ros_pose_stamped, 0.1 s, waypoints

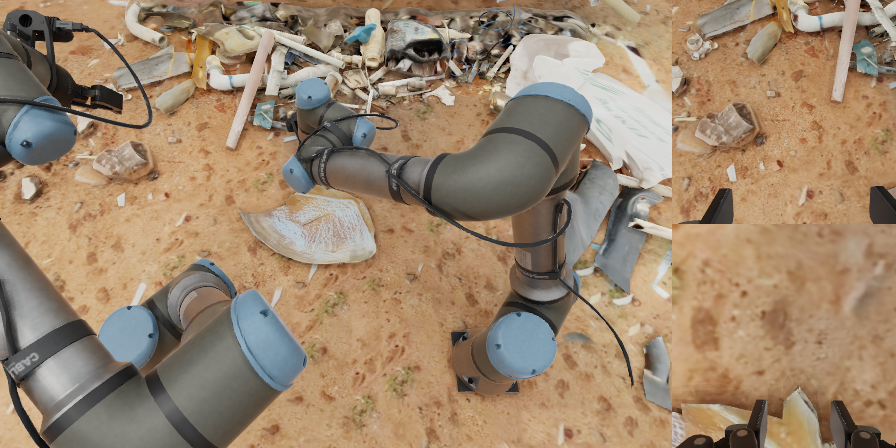R 487 43 67, 0 0 -100, 43 -90 0, 46. L 373 438 438, 50 2 -87, 0 -100 -3, 88. Camera -155 -4 989, 47 -1 -88, 1 -100 2
right_pose: {position: {x: 0.4869, y: 0.0428, z: 0.0674}, orientation: {x: -0.975, y: -0.223, z: -0.002, w: 0.001}}
right_gripper: {position: 0.0463}
left_pose: {position: {x: 0.3733, y: 0.4382, z: 0.4377}, orientation: {x: -0.966, y: 0.005, z: -0.259, w: 0.012}}
left_gripper: {position: 0.0876}

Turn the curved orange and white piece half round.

right_pose: {position: {x: 0.4909, y: 0.0410, z: 0.0659}, orientation: {x: -0.980, y: -0.198, z: -0.001, w: 0.000}}
right_gripper: {position: 0.0457}
